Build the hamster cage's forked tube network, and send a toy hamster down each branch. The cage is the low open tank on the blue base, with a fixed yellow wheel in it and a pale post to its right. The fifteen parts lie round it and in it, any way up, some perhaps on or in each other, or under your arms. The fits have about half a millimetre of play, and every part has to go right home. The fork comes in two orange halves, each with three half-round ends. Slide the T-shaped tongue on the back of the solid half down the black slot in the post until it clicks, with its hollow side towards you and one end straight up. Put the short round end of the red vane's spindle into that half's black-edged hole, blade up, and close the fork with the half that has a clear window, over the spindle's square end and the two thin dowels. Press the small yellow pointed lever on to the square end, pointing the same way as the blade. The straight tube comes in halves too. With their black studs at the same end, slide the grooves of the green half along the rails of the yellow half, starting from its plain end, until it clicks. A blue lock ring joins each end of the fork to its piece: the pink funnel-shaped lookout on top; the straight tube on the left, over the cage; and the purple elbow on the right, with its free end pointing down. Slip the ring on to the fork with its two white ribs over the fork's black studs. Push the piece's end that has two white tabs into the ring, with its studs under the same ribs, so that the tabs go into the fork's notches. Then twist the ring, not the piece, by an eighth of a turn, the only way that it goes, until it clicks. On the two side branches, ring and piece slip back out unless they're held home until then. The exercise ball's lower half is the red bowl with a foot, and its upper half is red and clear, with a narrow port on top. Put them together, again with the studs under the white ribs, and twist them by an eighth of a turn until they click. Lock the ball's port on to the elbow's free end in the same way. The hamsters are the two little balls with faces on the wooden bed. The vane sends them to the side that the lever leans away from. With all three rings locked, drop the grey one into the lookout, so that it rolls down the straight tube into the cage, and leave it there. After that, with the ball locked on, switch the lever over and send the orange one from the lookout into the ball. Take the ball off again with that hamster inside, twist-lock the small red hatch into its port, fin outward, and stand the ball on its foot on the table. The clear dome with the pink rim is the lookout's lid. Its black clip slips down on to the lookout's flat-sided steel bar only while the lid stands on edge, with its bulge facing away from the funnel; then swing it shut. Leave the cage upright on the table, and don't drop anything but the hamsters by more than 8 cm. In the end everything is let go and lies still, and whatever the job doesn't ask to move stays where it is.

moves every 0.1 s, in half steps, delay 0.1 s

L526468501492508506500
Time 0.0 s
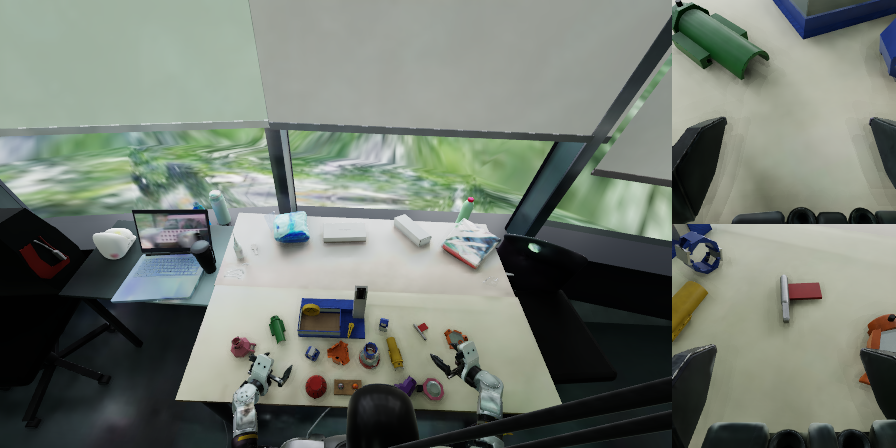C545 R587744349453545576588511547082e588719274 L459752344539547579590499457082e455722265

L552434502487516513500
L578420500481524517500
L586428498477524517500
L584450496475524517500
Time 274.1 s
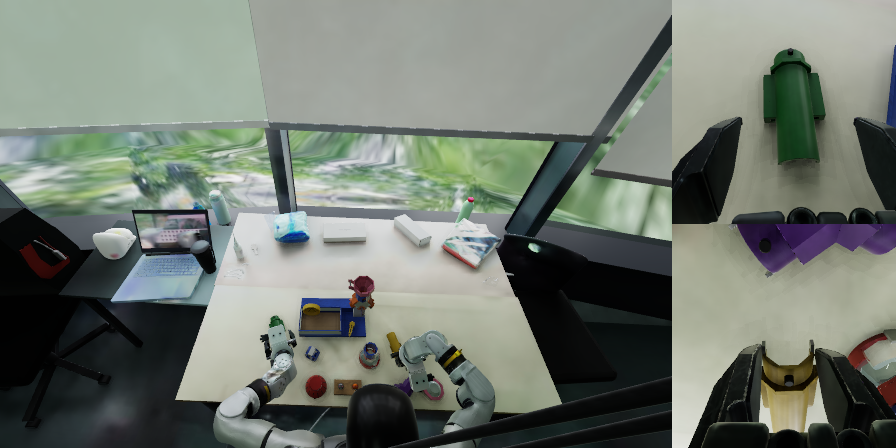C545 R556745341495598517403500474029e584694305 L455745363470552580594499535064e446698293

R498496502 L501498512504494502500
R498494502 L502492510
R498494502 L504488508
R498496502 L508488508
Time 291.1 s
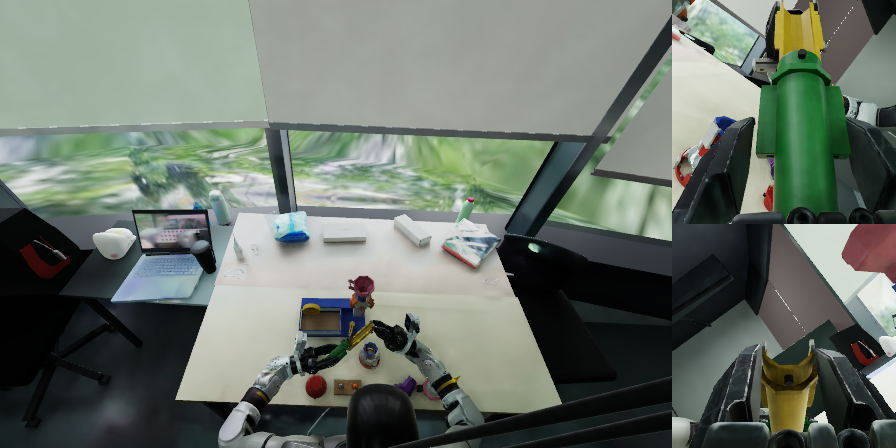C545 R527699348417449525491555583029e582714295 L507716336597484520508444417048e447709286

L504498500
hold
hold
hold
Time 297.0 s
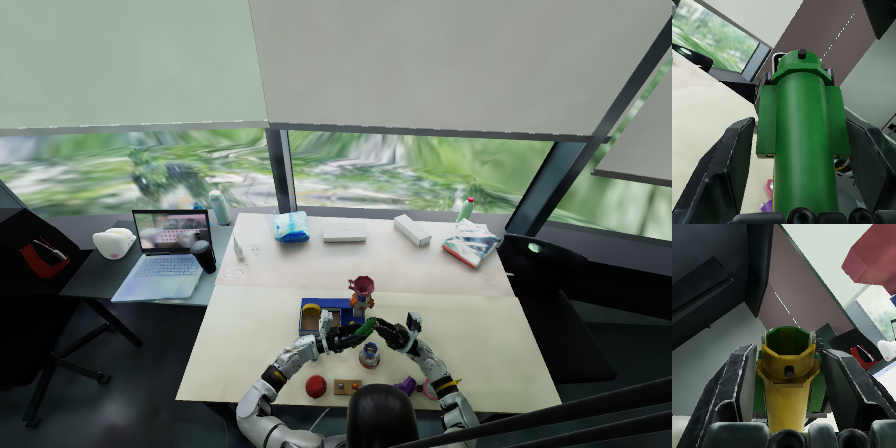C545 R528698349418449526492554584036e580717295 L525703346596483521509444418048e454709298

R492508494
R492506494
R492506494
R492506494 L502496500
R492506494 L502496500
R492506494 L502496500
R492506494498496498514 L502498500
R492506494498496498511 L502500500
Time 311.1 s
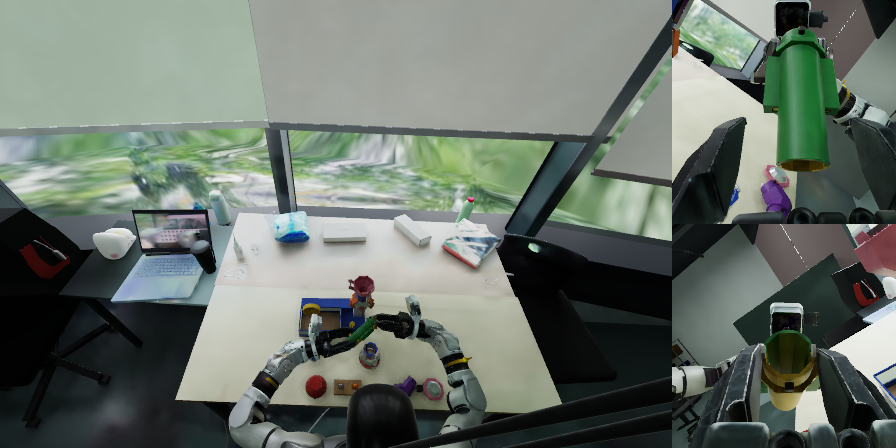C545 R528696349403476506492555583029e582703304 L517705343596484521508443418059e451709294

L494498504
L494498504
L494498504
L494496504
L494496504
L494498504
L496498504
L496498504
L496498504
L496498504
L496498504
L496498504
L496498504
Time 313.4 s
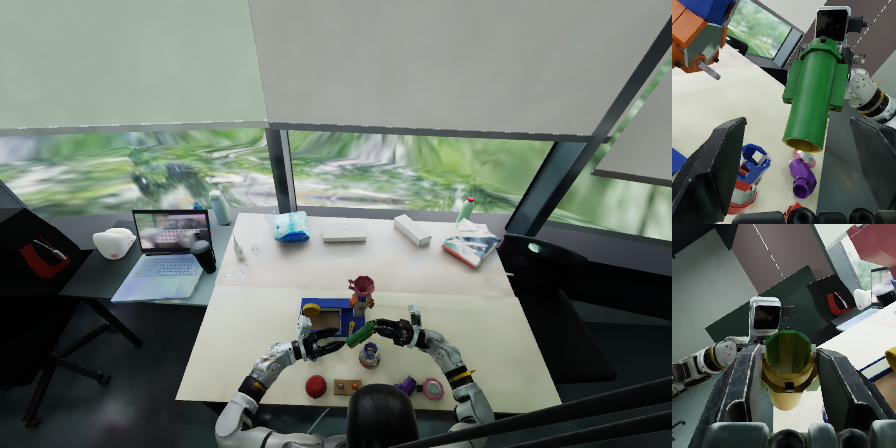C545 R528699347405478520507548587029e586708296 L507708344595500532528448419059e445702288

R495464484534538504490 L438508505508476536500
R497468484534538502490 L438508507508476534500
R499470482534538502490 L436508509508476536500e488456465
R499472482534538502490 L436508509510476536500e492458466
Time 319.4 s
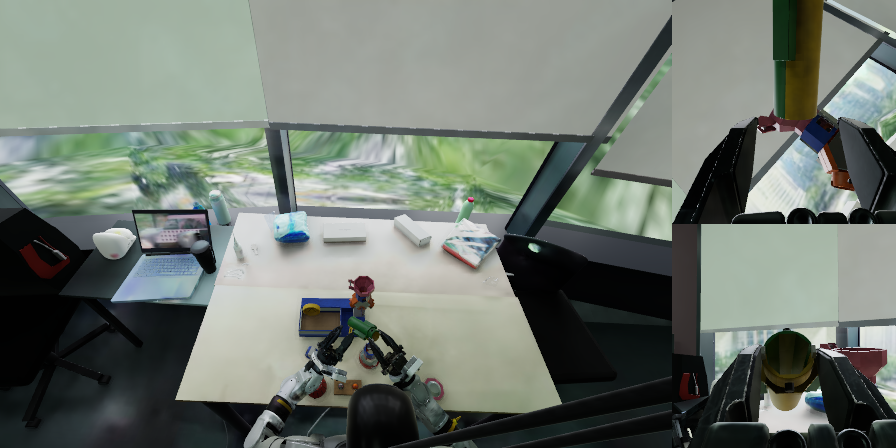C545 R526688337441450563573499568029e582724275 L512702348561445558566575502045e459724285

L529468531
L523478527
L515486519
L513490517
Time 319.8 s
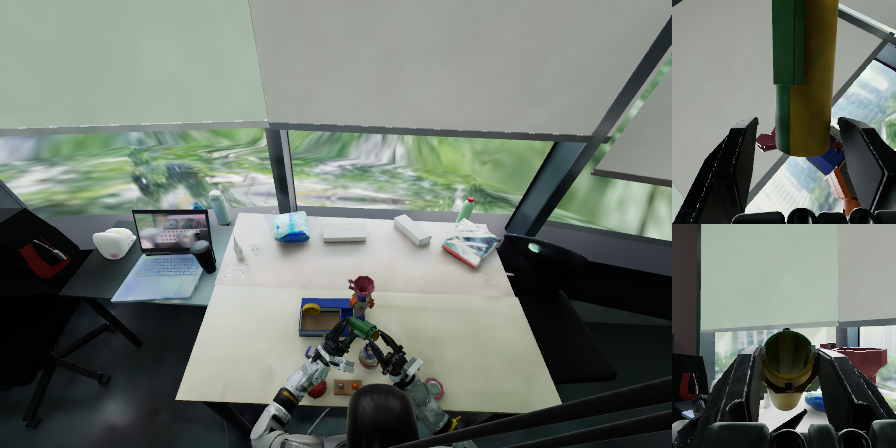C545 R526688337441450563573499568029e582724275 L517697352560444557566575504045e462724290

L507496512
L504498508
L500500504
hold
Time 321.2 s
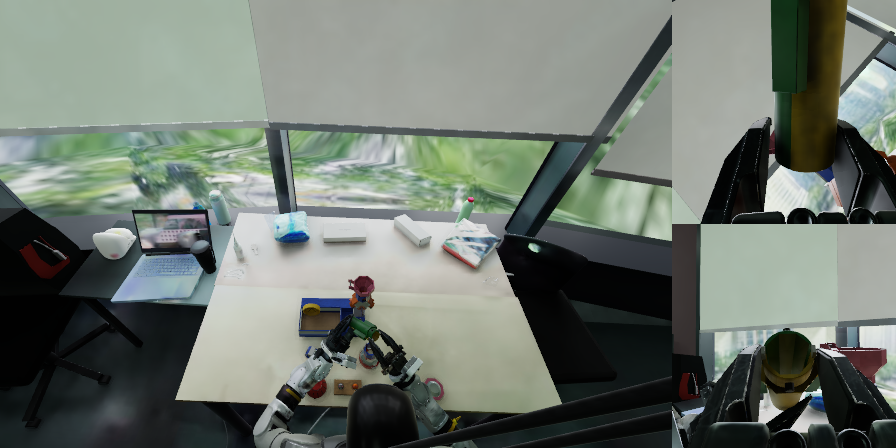C545 R526688337441450563573499568030e582724275 L518696354560445558566575503029e463724291

L500500500500500500472
L500500500500500500472
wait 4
R502500500500500500514
R502500500500500500511
R502500500500500500508
hold
hold
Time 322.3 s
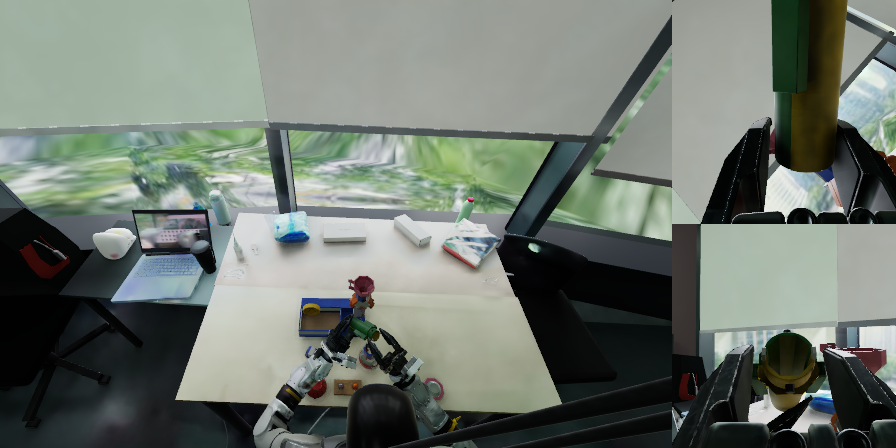C545 R526688337441450563573499568039e582724275 L518696354560445558566575503029e463724291

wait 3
R508506494
R513512487
R515512483
R509504488
R508502490
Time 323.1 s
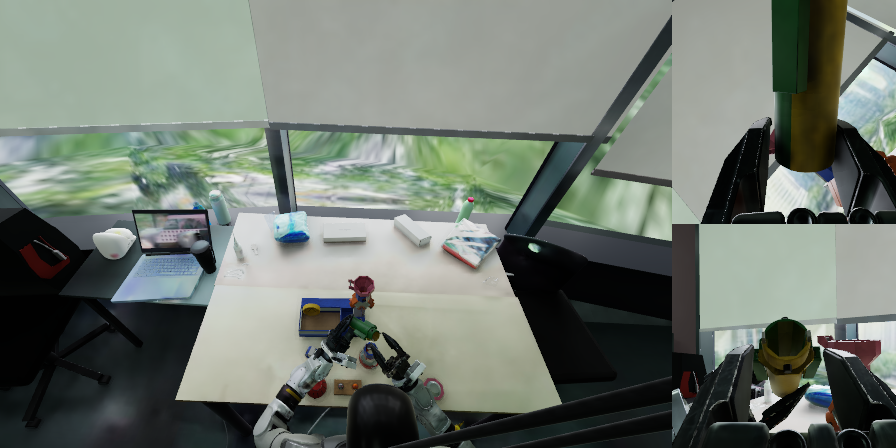C545 R528691335441451564574500568039e583724272 L518696354560445558566575503029e463724291

R510504490
R510508490
R510506490
R510506490
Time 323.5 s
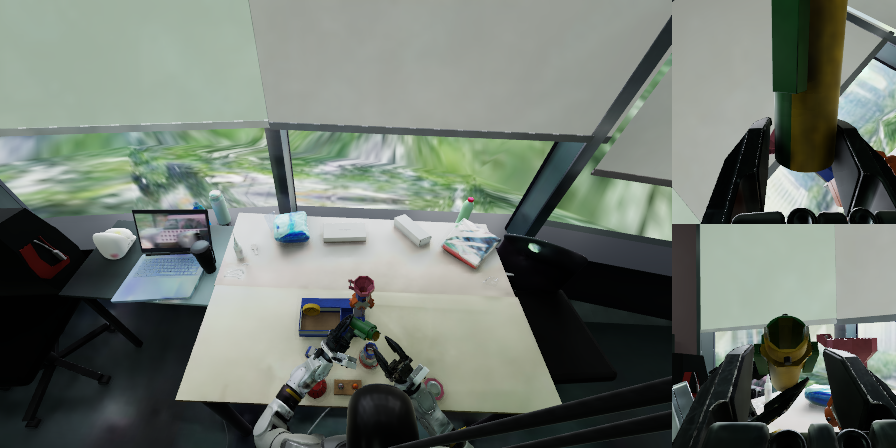C545 R530692333441450564573500568039e584724269 L518696354560445558566575503029e463724291

R508506494
R504504496
hold
hold
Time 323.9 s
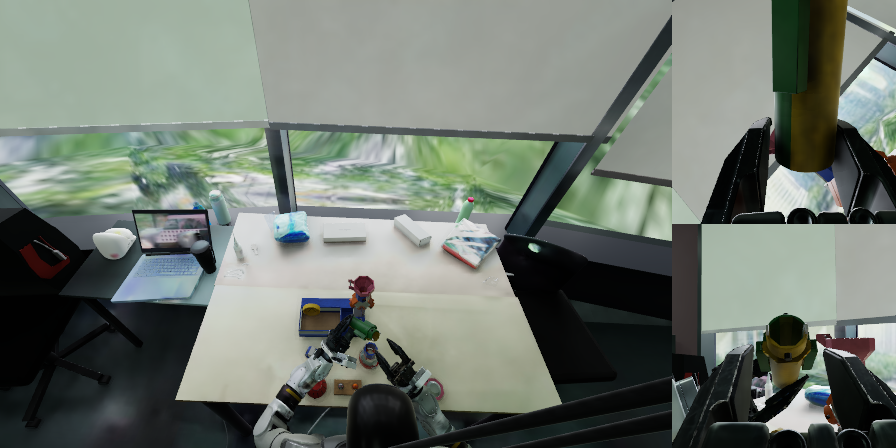C545 R531692332441450563573500568039e584723267 L518696354560445558566575503029e463724291

hold
hold
hold
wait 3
R504522506493494488516
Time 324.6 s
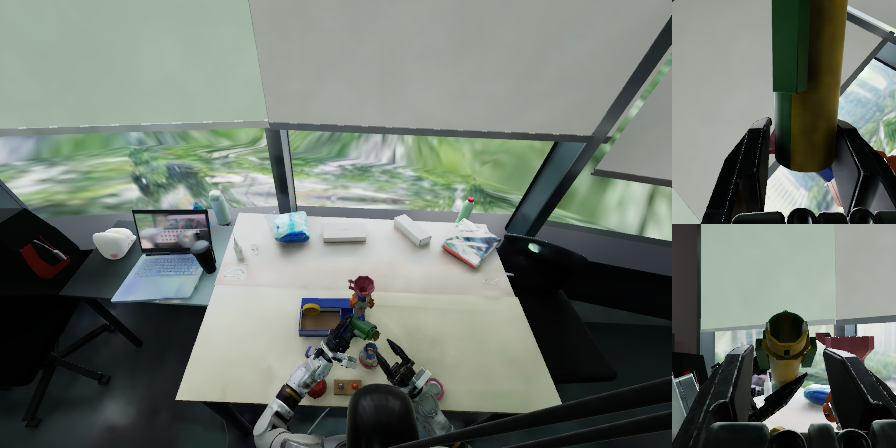C545 R531692332441450564574499568039e585723267 L518696354560445558566575503029e463724291

R507544512485488475516
R511558518477486471508
R511560520475486471500
R513560519475486471500
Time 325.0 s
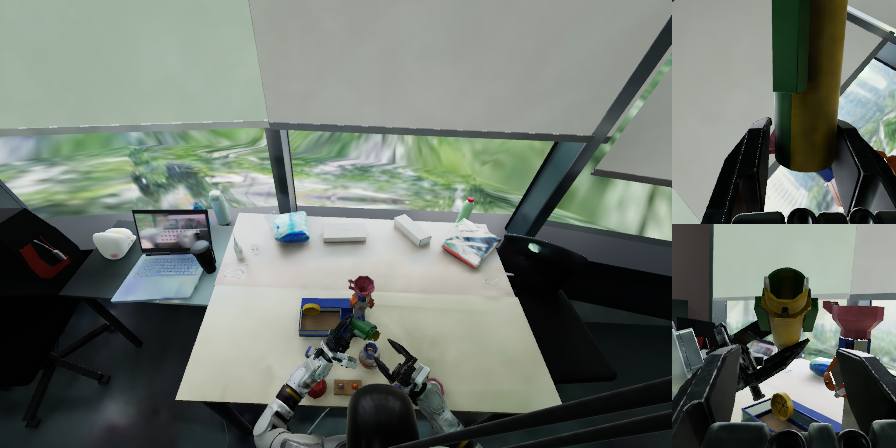C545 R532700333430466562568493573054e589718268 L518696354560445558566575503029e463724291

R513558519475488471500
R513558519475488471500
R513558519477488471500
R515560519475486469500
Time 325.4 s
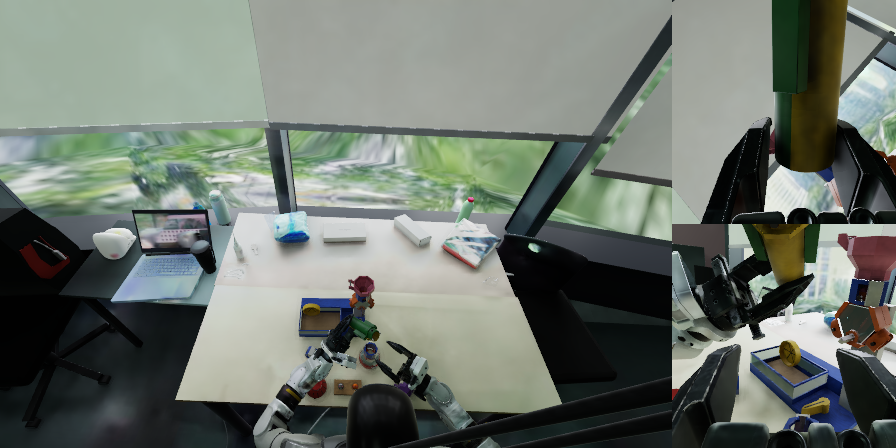C545 R533711335420490559559491580054e593713270 L518696354560445558566575503029e463724291

R515562519473486469500
R515562519473488469500
R515564517475488469500
R517564517475488469500
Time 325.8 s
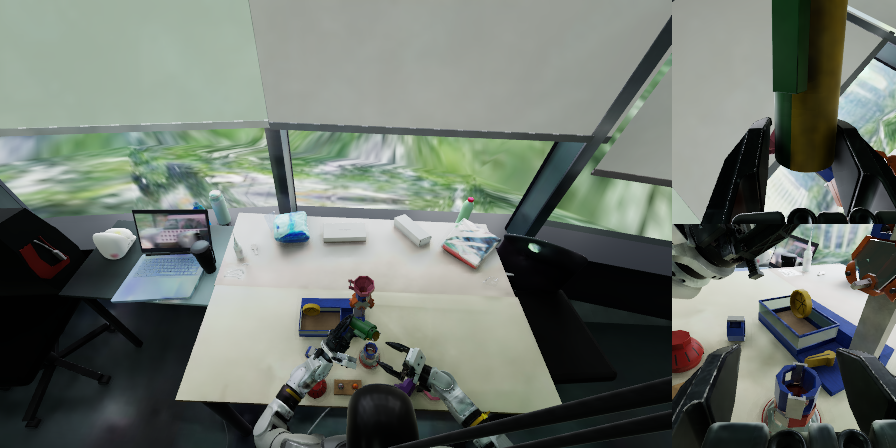C545 R535722338415514550550492587054e595709275 L518696354560445558566575503029e463724291

R517560515476490469500
R515544511483494477500
R512536509485496481500
R513530511489496484500
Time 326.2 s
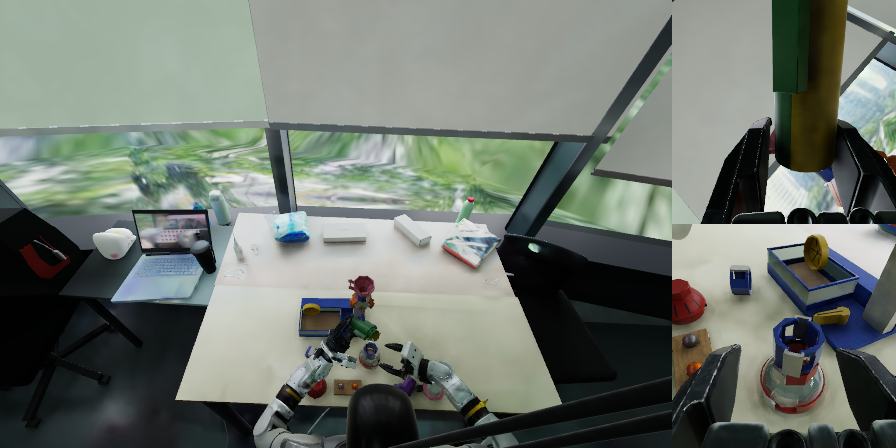C545 R537731340415534541542496591054e595707281 L518696354560445558566575503029e463724291

R511526514491496484500
R509520512491496488500
R504510508494498492500
R504508508496500494500
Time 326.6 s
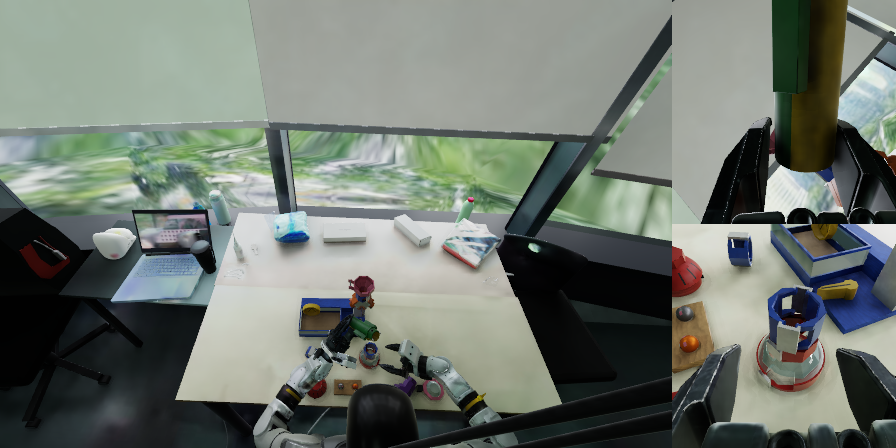C545 R538736340417543536539498592054e594707284 L518696354560445558566575503029e463724291

R502508510496498494500
R505510512496498492500
R505512512496498492500
R504508510498498494500
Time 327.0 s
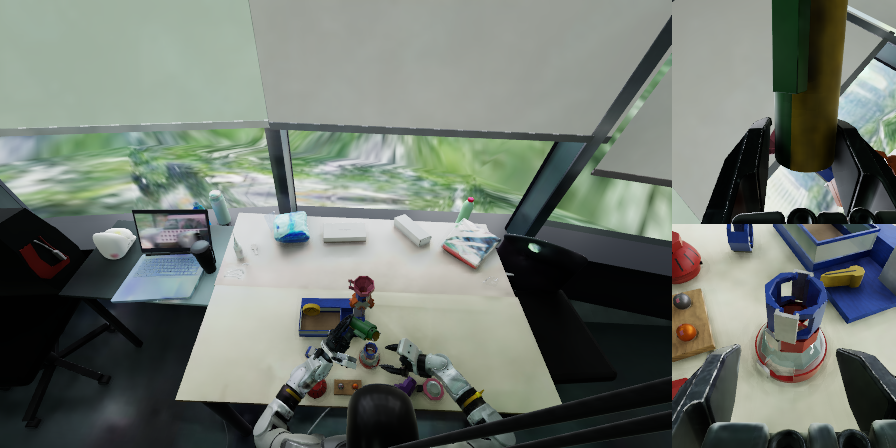C545 R539739341419548532537499593054e593707285 L518696354560445558566575503029e463724291

R502500510
R500496508
R498492508
R498492508
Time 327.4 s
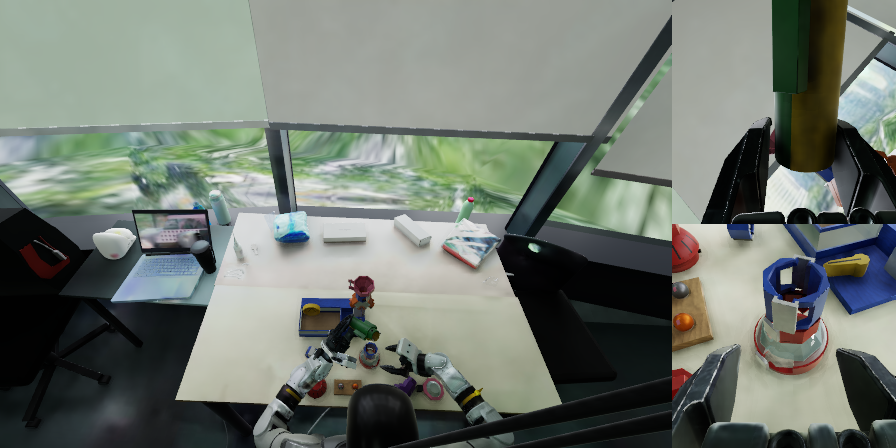C545 R539740341419551531535500594054e593707286 L518696354560445558566575503029e463724291

R498492508
R498490510
R498490510
R498490508
R500492508
R500492508
R500490508
R500492508
R500492508
R500492508
R500492508
R500492508
R498492508
R498492506
R500494504
R500496504
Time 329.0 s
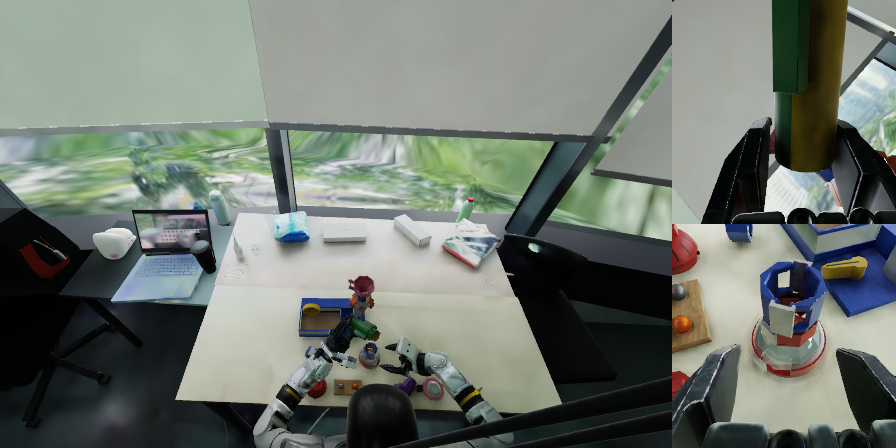C545 R539740342419550531535499594054e592707287 L518696354560445558566575503029e463724291

R500496504
R500496504
R500496504
R500496504
R500496504
R483494513500496500500
R467492520498492500500
R463496518496490498500
R474506509494492496500
R480512505496496496500
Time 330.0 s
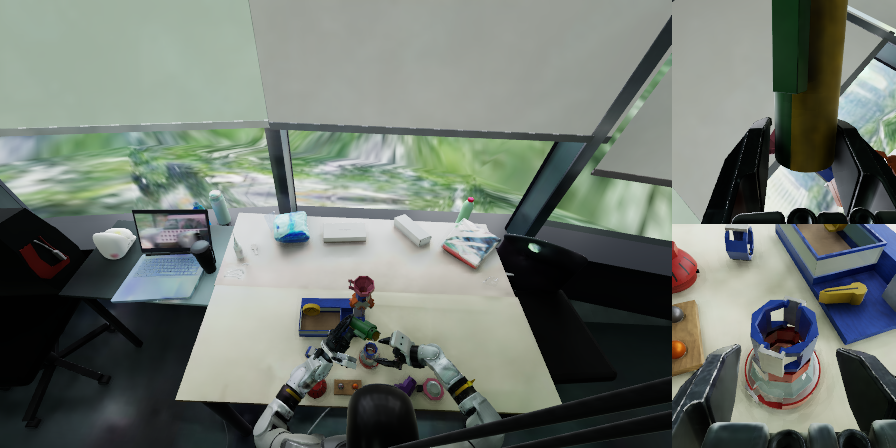C545 R534737345418549528531499595054e590708292 L518696354560445558566575503029e463724291

R482516503
R484514503
R486512505
R492508502
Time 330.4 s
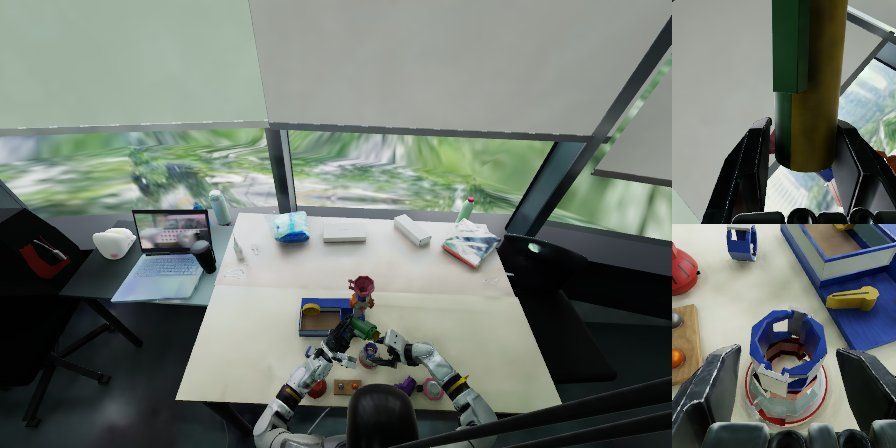C545 R530739346417550526530500595054e587709294 L518696354560445558566575503029e463724291

R490510502
R488510503
R488510503
R492506500
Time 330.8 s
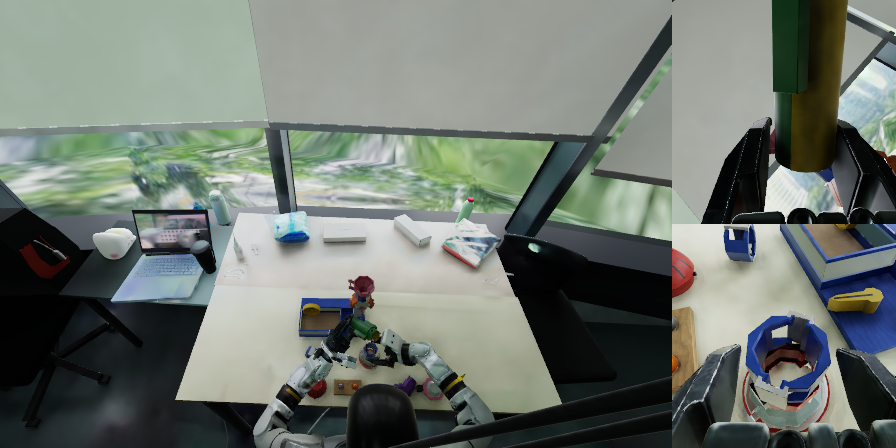C545 R528740346418550526530501595054e586709295 L518696354560445558566575503029e463724291

R496504500
hold
hold
hold
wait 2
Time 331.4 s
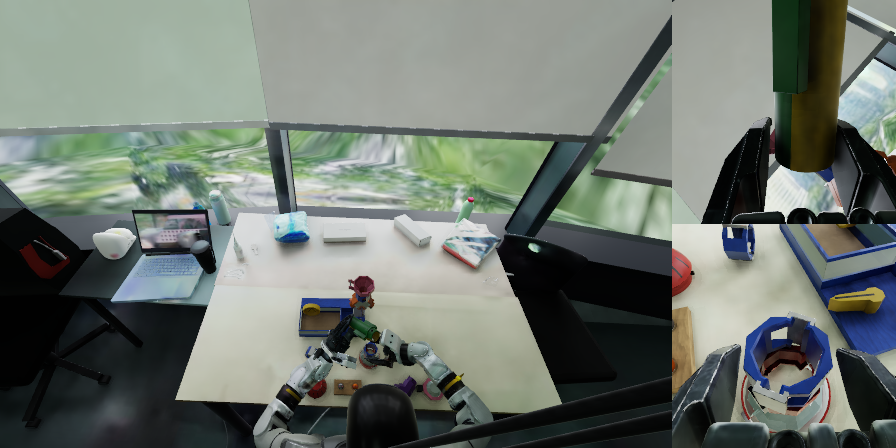C545 R528741347418551526530500595054e586710295 L518696354560445558566575503029e463724291

R498500500500498500460
R500500500500498502460
R500500500500500502460
R500500498500500500461
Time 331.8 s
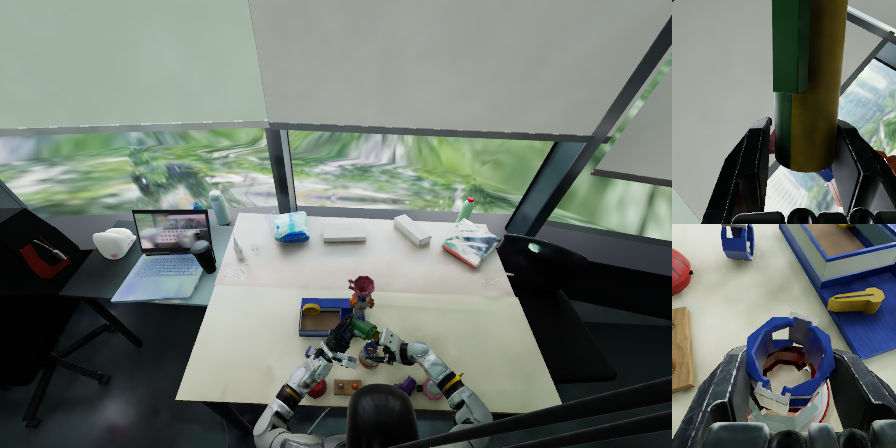C545 R528741347418551526530500595040e585710296 L518696354560445558566575503029e463724291

R500500498500500500461
hold
hold
hold
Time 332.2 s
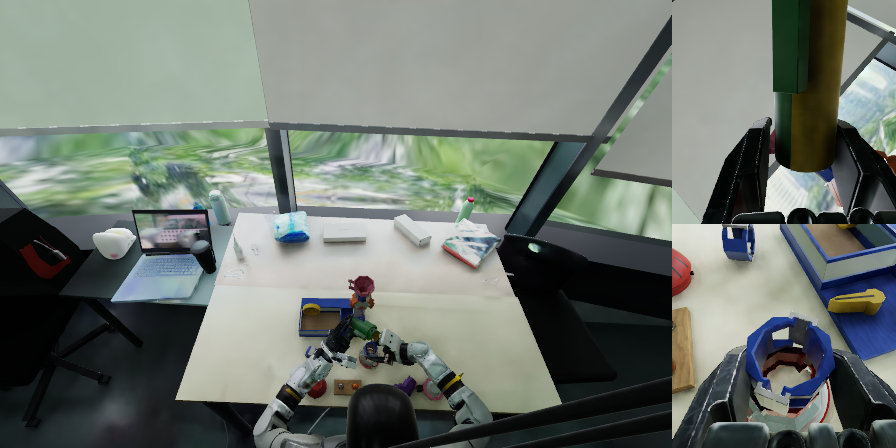C545 R528741347418551526530500595040e586709296 L518696354560445558566575503029e463723291

hold
R502472496 L504512500494508504490
R502440498 L506524502488514511490
R500434498 L506526502486516511490
R524446497498514504490 L506528500486518511490
R554460493498528504490 L506530500484520511490
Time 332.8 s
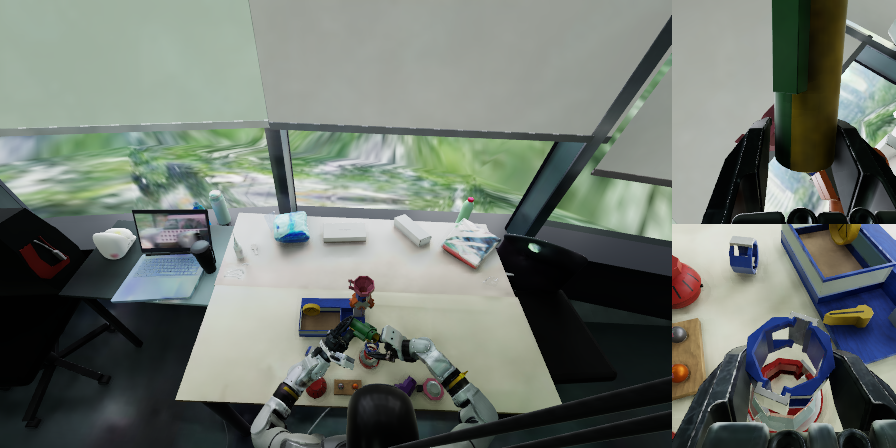C545 R529734346419552526530499595040e588706295 L519700354567452556561579495029e461722292

R556464493500528504490 L504526502484518511490
R556464493502528504490 L504528502484518511490
R564466495502532504490 L504530502484518511490
R558472495502528504490 L504526502486516509490
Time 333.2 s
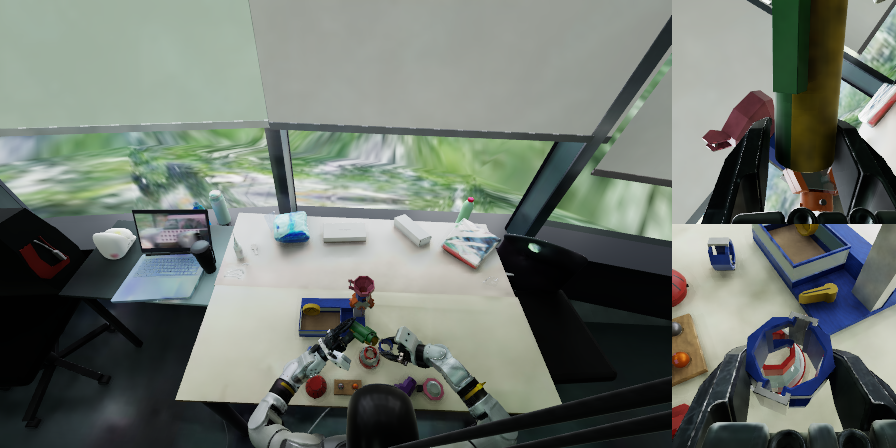C545 R540729345425553540547500588040e594701288 L520705354576462552554582482029e460720294

R556468495504528506490 L502528502484516511490
R564466497504532504490 L502530502485518513490
R558468497504528504490 L500526502486516511490
R558464499506528504490 L500514500490508504490
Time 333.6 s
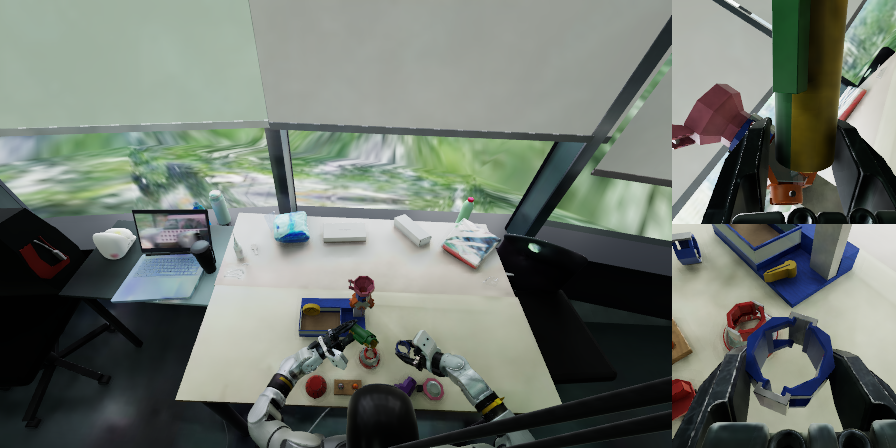C545 R552727343434553553562500578040e599696278 L521710354584472546545584470029e460718297

R566462499506532504490 L498506500
R560466499506530504490e506468460
R556460503508530506490e502472464
R566456505508534504490 L498498502
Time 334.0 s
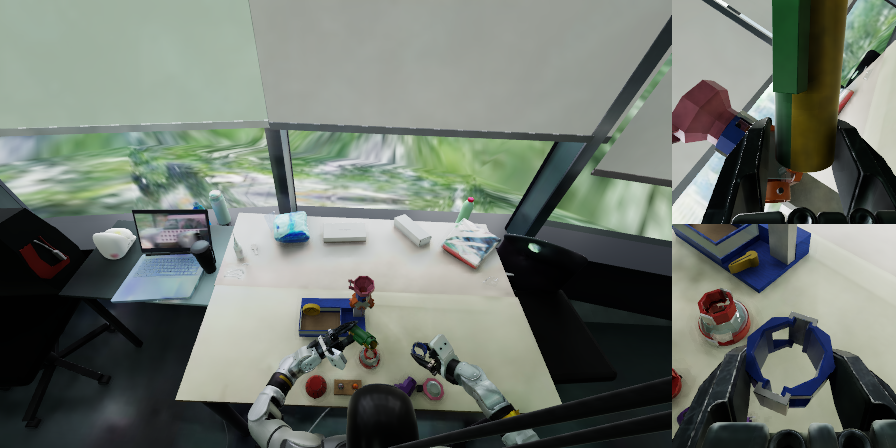C545 R563724341444553564576501565040e601689270 L521711354586474545543584466029e460717297

R562458507508528500490 L498498502
R532446506520520507490
R514444501527518513490
R481450489531510519490
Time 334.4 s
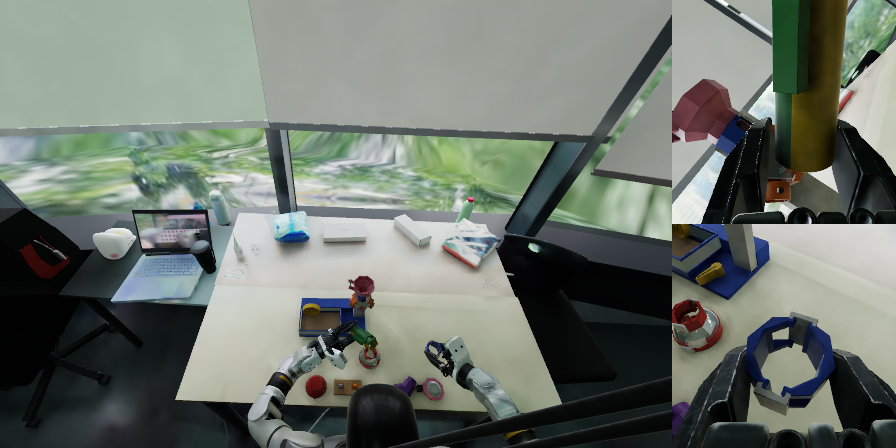C545 R571719340454548574585501552040e600687264 L521711354585474545543584466029e460717297

R453448488537498518490
R437452485541492518490
R435460481541492518490
R433466479539492520490
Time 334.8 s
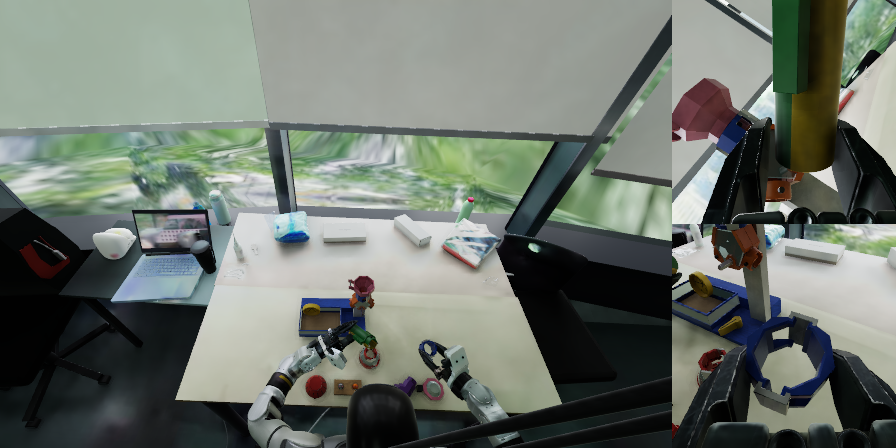C545 R563710338449524583585501552040e599696257 L521711354585474545543583466029e459717297

R431466479537492520490
R431468477535492520490
R429470475535490520490
R429472475535490520490
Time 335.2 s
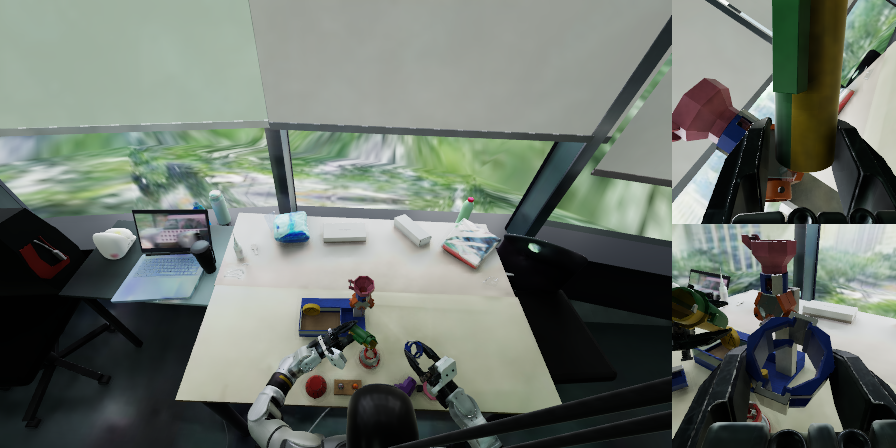C545 R551703335444496583583499556040e595707256 L521711354585474545543583466029e459717297

R429472473535490520490
R431476473533490520490
R439480475529490517490
R449486480521492513490
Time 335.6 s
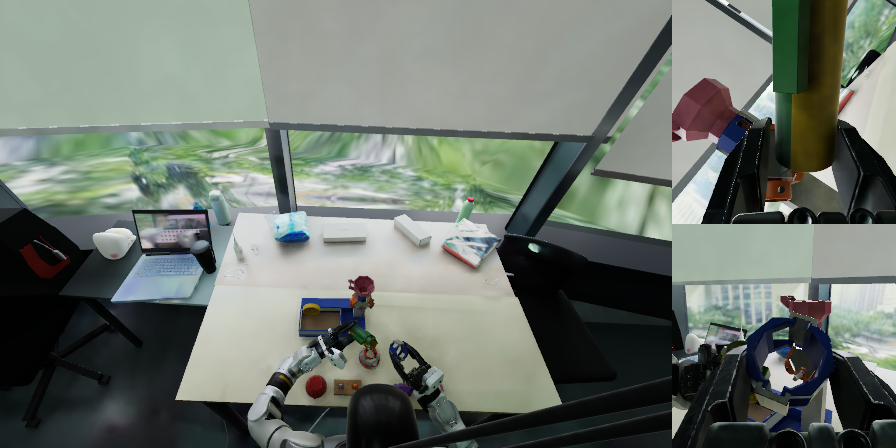C545 R540695332443469576580496559040e588718258 L521711354585474545543583466029e459717297

R457496488514494509490
R462502494512496507490
R466506498508496508490
R470506497506496506490
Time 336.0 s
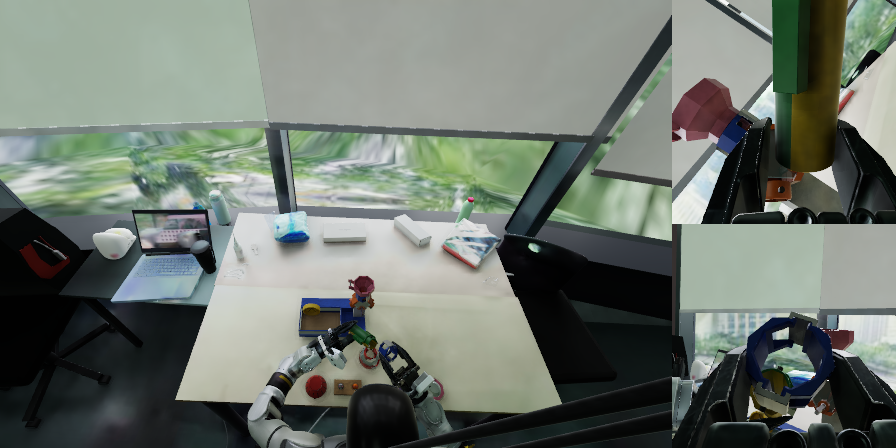C545 R533693330443456570579494560040e583724261 L521711354585474545543583466029e459717297

R478506495502496504490
R484510499
R486514503
R486514507
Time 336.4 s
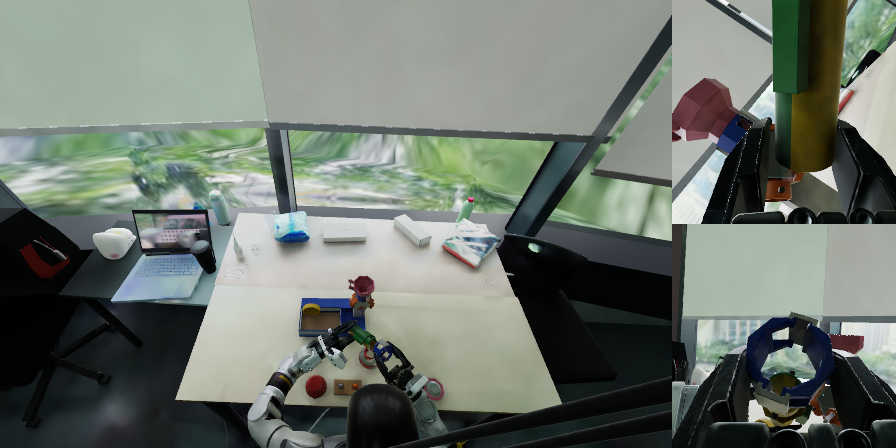C545 R531693331444453568579493561040e580727263 L521711354585474545543583466029e459717297

R484514507
R486512503
R490510498
R492506494
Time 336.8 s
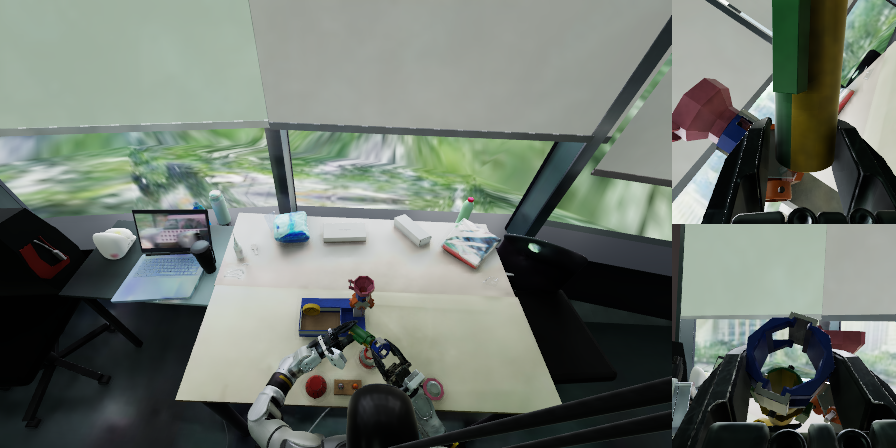C545 R530695333444453569579493560040e578727265 L521711354585474545543583466029e459717297

R492504494
R492504494
R492504494
R492504494
R492504494
R492504494
R492504494
R492504494
R494504494
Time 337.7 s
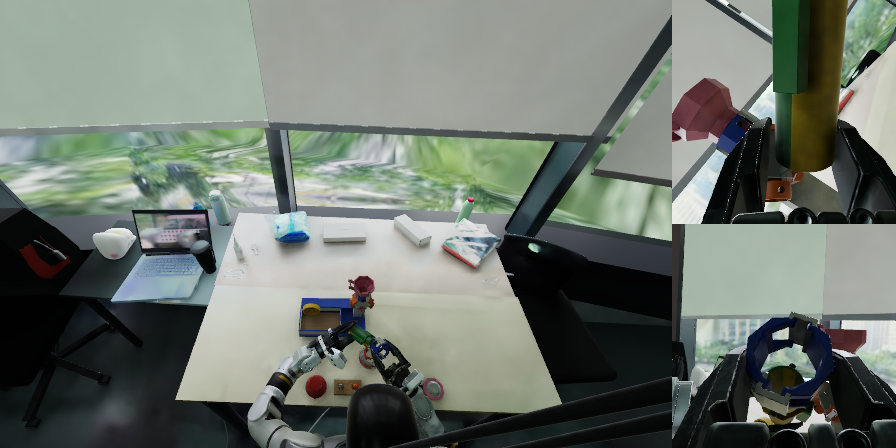C545 R529695333444453568579494561040e578728265 L521711354585474545543583466029e459717297

R496502496
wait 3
R500504500
R502506504498498502490
R502506506
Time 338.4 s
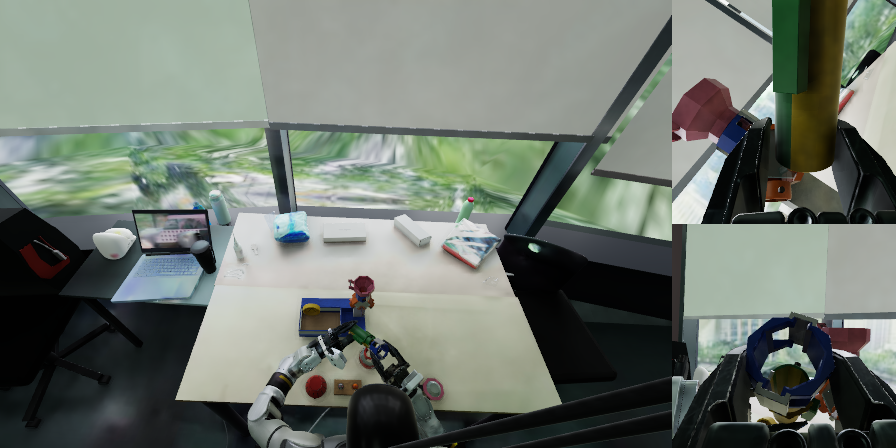C545 R529695332443454568579494562040e578728264 L521711354585474545543583466029e459717297

R502504504
hold
hold
hold
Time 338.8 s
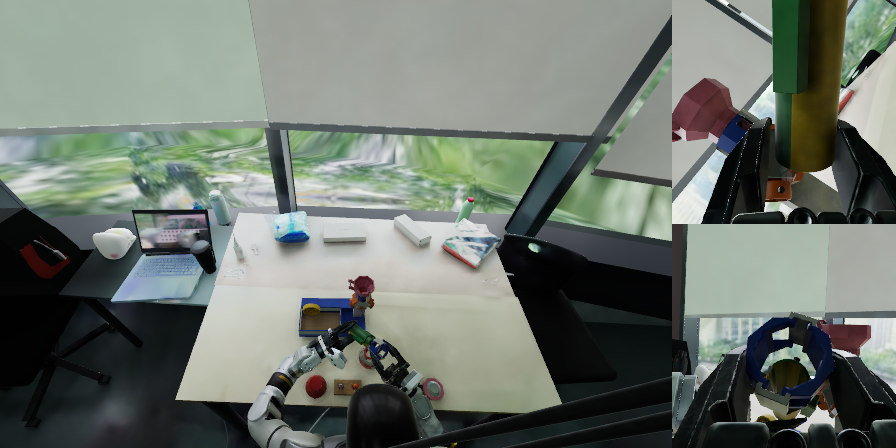C545 R529696333443454568578494562040e578728265 L521711354585474545543583466029e459717297

hold
hold
R498500502
R496502504
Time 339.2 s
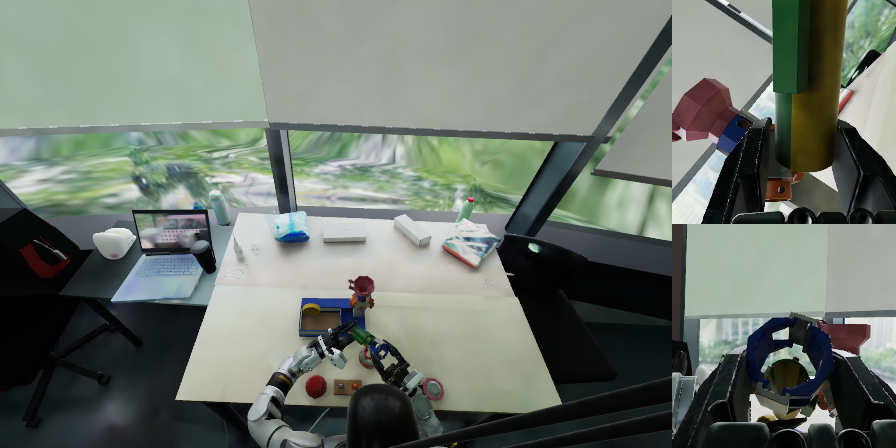C545 R529696333443454568578495562040e578728265 L521711354585474545543583466029e459717297

R494504506
R494508508
R492508508
R490510508
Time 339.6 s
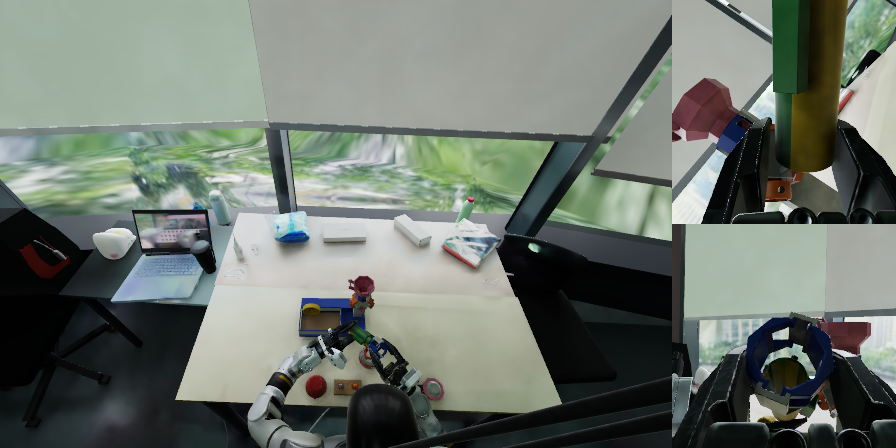C545 R528697334444454568578497562040e577728266 L521711354585474545543583466029e459717297

R488510509
R488510511
R492508506
R496504502
